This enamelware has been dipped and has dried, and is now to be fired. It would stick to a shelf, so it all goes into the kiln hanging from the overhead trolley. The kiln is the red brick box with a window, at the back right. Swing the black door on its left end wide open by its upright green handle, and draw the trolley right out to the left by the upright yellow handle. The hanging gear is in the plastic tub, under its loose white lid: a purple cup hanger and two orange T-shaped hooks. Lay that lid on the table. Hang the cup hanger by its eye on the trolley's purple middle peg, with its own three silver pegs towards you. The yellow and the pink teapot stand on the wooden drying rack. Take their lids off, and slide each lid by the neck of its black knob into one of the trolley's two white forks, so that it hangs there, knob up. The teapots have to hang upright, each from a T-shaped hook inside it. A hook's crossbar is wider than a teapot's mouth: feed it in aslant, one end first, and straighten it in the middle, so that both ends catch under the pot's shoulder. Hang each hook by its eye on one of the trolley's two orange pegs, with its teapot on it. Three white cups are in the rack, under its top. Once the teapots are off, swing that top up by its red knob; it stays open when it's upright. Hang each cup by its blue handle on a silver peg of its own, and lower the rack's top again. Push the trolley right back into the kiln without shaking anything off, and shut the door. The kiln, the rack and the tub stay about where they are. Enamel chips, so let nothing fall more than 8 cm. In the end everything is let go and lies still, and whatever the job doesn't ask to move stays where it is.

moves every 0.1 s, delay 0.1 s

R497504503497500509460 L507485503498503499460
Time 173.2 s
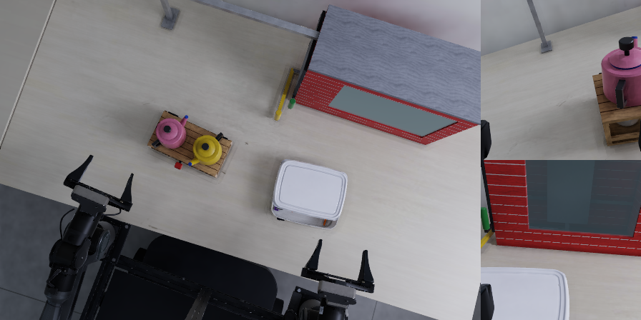C583 R561759230525517595597494476100 L423766277532528591588528461100

R493508507494499518460 L513470506495506499460
R489513511490501530472 L526450516493509498460
R486514514488503538491 L536439525492511496472
R485515516487506542500 L547441536491511496486
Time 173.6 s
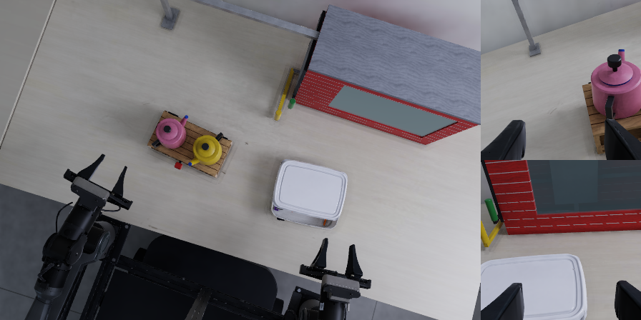C583 R559763233519533593595518475059 L429754281539536585584524451043

R484516516486509543500 L555447542491511496500
R484517517485513542500 L563460545491510496500
R483517517485515540500 L567470546492510498500
R483518517484519539500 L572482545492509498500
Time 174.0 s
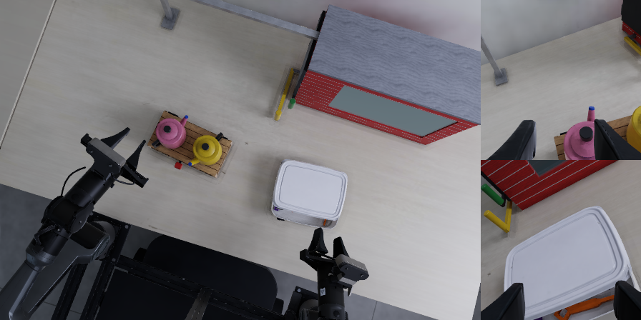C583 R554769238507555583573554458059 L448740295550545574577515438040

R484518517484521537500 L575490543493509499500
R485518518484524535500 L578500538493508498500
R485519518484525533500 L579509535493508499500
R484519518484527531500 L579516529494508499500
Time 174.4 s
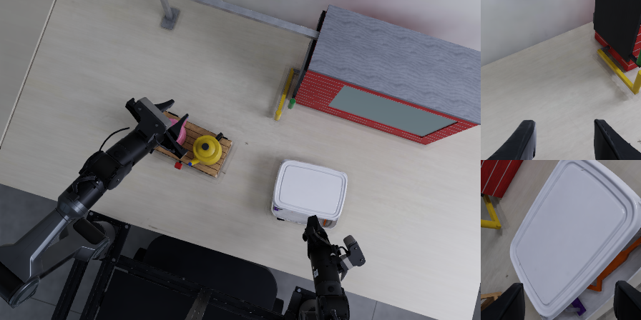C583 R550776243501572570531566432059 L474741309557553563570509429040

R484519518485529530500 L579522525494508500500
R486517515487527526500 L579529518494507499500
R489515513489524521500 L578534514494507499500
R493509508493514512500 L575540508494506499500
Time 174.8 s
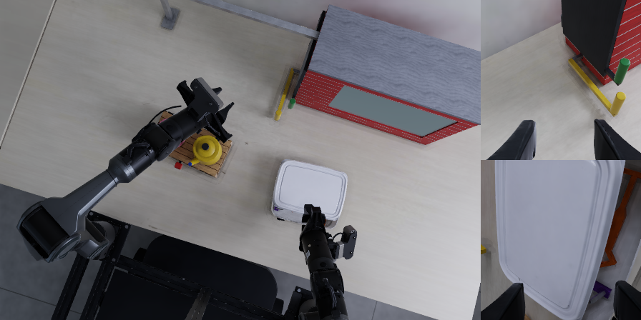C583 R546783248497582557489557418059 L499753317560560553563506422040

R496504504497507506500 L573543504494506500500
R498501501499502502500 L568545501495505499500
R498501501 L564546499496505499500
R498501501 L555540506498503499500
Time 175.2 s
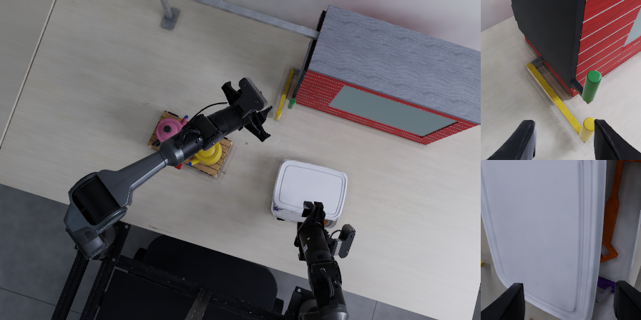C583 R545784249497583556481554418059 L521771318562565544557501418040

R498501501 L548535513
R499501500 L537524516
L528517515
L517507509
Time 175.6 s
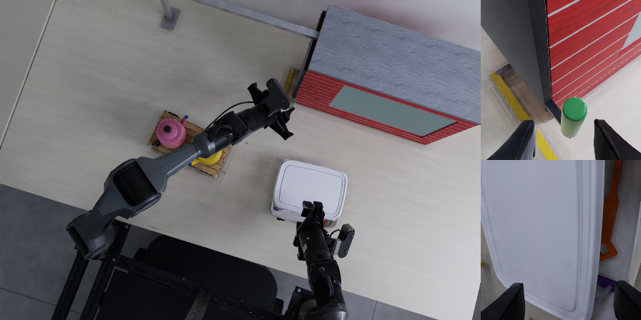C583 R544784249496583556480554418059 L534783322562566543557500418040

L509500503
L505496500
L504495499
L504496499
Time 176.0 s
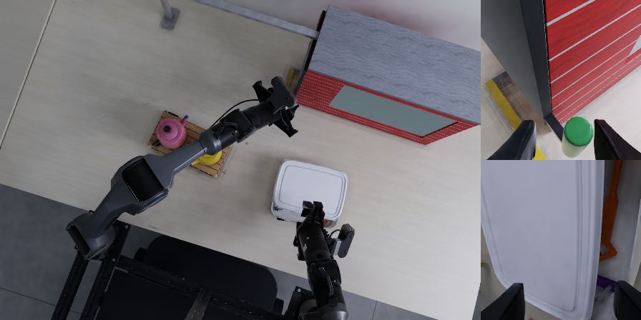C583 R544784249496583555481554418059 L536784323562565543557500418040

L503497499
L503498499
L502500499
hold
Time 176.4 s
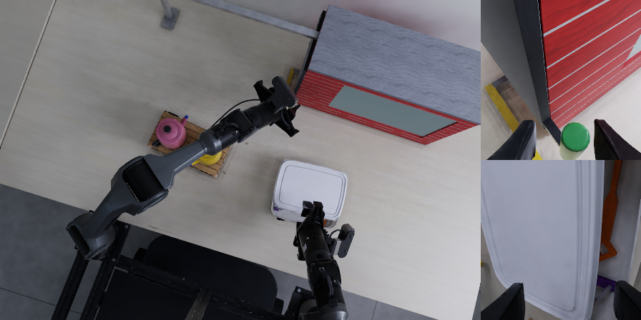C583 R544784249496583555481554418059 L536783323563564543557500418040

hold
hold
hold
R503509507 L500500500500500500471
R506519513499501499500 L500500500500500500471
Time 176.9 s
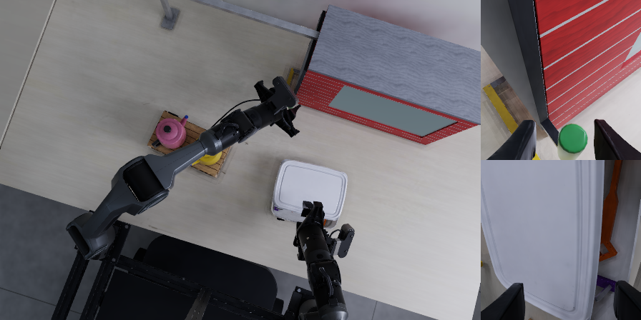C583 R544785249496583555481553418059 L537783323563564543557500418026

R507523517 L500500500500500500485
R507524518 L499500500500500500495
R507522517502501499500 L486500506501498499495
R507521515 L473500512502495497495
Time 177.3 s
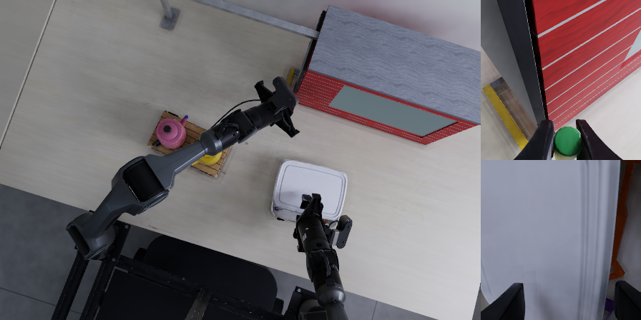C583 R545793255497584554481552417059 L536783323563564544556500417016

R506514509 L464501517503493496504
R504507504 L460500520503492496500
R504497503506500499500 L467500519502493496500
R504491504512499499500 L473500516502494497500
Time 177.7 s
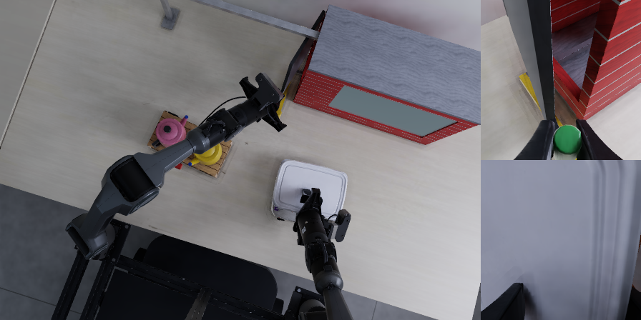C583 R546796257498583555481554418059 L525783329562560551563501422016

R503485503519498498500 L472500521502494496500
R501480502524497497500 L468500527503493496500
R501477501526496496500 L463499540504490494500
R502476502527497497500 L460499551505488494500
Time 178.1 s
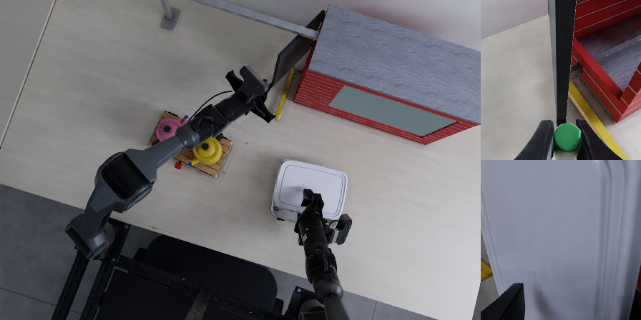C583 R547792258498570571484570431059 L517783336561556557568501427016

R502477502525497497500 L464498561507488492500
R501478502523497498500 L469498566509488491500
R500485501515498498500 L480497569510489490500
R500491500508499499500 L489496568511491490500
